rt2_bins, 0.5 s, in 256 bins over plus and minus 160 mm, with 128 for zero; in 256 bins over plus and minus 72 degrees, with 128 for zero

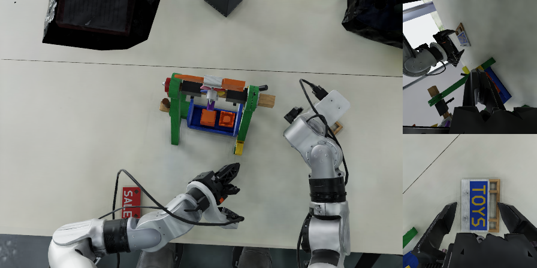R 386 -205 26, 37 -34 -87, -66 -75 1, 75. L 267 -39 66, 67 -59 -44, -4 57 -82, 0. Camera 145 19 834, 24 2 -97, 10 -100 0

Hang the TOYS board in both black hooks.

0 130 126 117 128 128 128 18 128 128 128 128 128 128 255
